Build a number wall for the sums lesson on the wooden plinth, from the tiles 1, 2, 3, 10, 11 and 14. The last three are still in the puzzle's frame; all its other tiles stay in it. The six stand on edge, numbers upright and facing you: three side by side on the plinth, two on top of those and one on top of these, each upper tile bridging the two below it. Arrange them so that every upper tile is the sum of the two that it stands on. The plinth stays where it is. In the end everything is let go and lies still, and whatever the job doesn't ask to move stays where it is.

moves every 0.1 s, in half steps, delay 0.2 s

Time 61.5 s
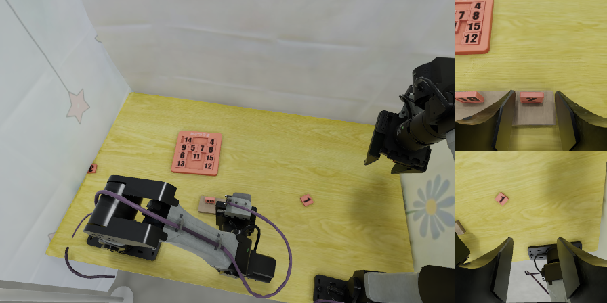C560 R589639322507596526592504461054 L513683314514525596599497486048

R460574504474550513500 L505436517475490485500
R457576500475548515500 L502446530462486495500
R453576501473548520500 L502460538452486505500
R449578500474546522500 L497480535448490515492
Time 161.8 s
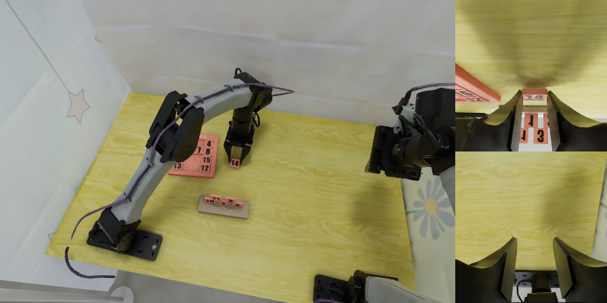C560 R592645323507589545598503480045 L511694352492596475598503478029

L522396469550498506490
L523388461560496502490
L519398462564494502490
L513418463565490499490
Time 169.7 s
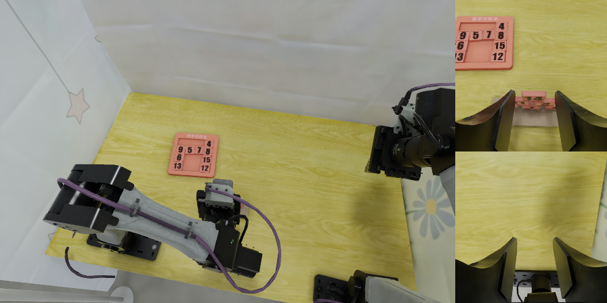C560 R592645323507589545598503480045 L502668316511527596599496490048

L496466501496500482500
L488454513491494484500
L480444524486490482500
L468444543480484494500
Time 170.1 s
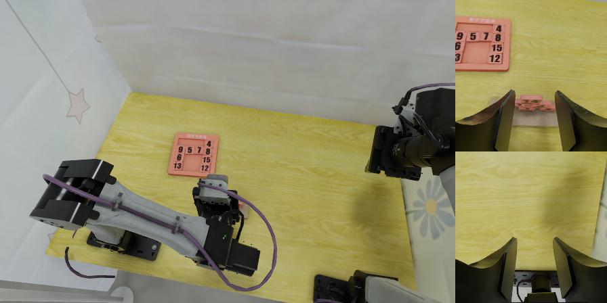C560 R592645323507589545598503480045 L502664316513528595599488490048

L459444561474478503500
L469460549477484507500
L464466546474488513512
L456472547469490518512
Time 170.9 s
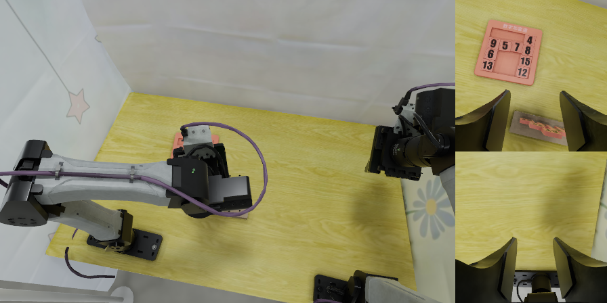C560 R592645323507589545598503480045 L490653331494548587599493511060

L452466536469502508500
L450468535465508509500
L450470535467508509500
L447466533468514504500
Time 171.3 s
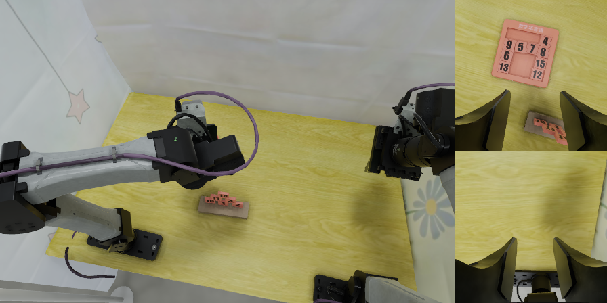C560 R592645323507589545598503480045 L483650338487561578599501516060

L445466529466520505500
L446466527468520502500
L446464525471528498500
L443468522471534496500
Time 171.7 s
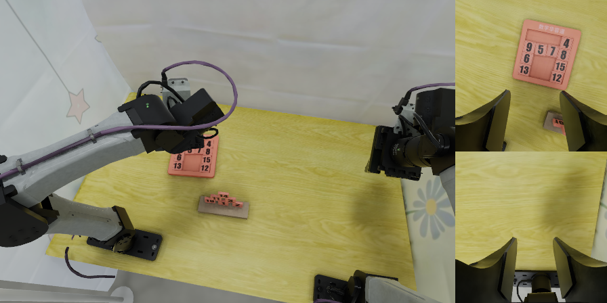C560 R592645323507589545598503480045 L472647346484572567599508515060

L447472519475534495500
L451472518478540492500
L458476515482542489500
L460478514485540489500
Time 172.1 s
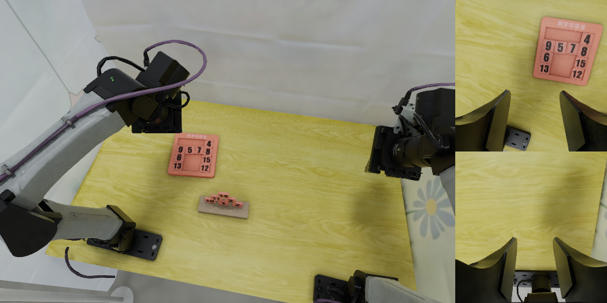C560 R592645323507589545598503480045 L460644351488582556599511506060

L477478509491534487500
L487478507496530489500
L489482508500524488500
L488482511500520490500
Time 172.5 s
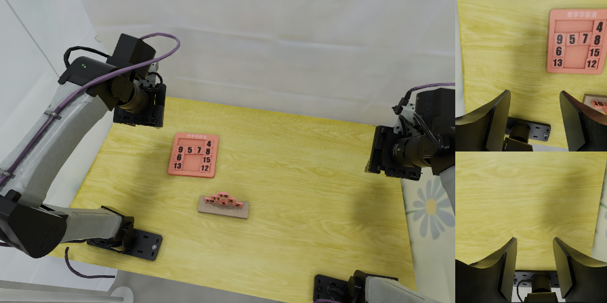C560 R592645323507589545598503480045 L452644353496588548599509492060

L490484510502516489500
L494482509502514489500
L494484511504512489500
L494484511504510491500
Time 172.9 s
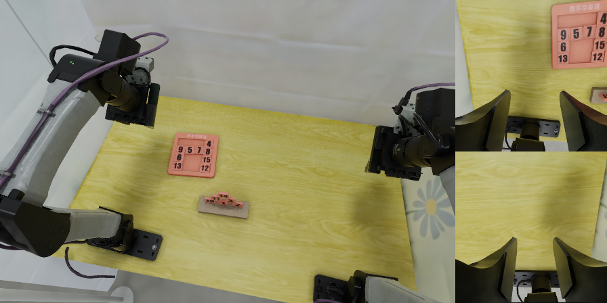C560 R592645323507589545598503480045 L448644353501589546599507485060

L494484511504508491500
L498484511504506491500
L502484512504506491500
L506484511505504493500
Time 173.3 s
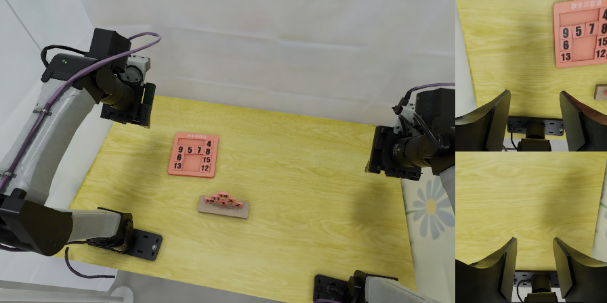C560 R592645323507589545598503480045 L446644354504589545598506481060

L508484511505502493500
L508484511505502493500
L508484509505502493500
L506488509503500493500
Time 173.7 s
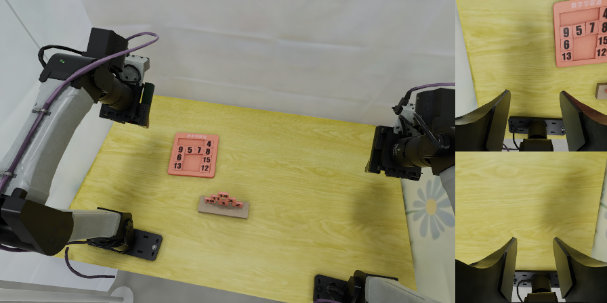C560 R592645323507589545598503480045 L445643354505589545598505480060

L503494505
L503498504
hold
hold
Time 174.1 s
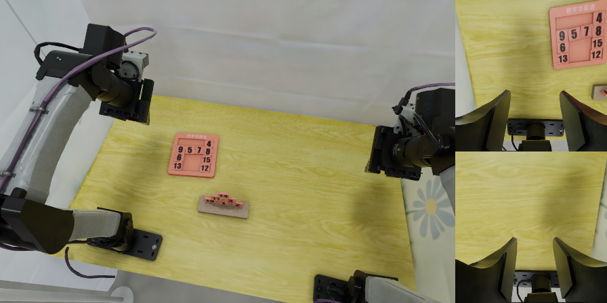C560 R592645323507589545598503480045 L446642355507589546598503479060

hold
hold
hold
hold
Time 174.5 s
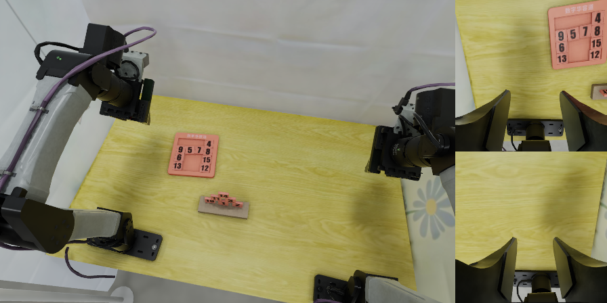C560 R592645323507589545598503480045 L446642355508588546598502479060

hold
hold
hold
hold
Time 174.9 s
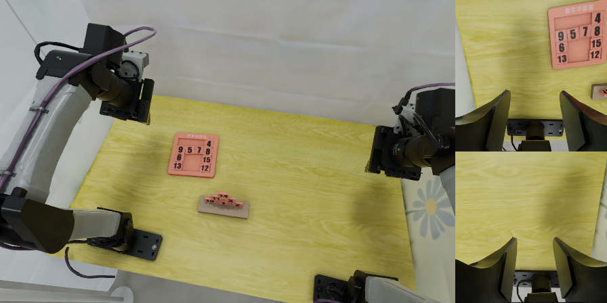C560 R592645323507589545598503480045 L446642355508588546598502479060

hold
hold
hold
hold
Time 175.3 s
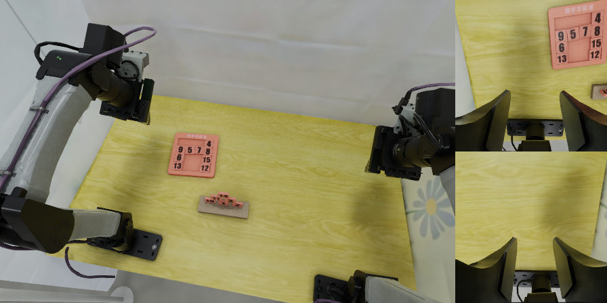C560 R592645323507589545598503480045 L446642355508588546598502479060

done
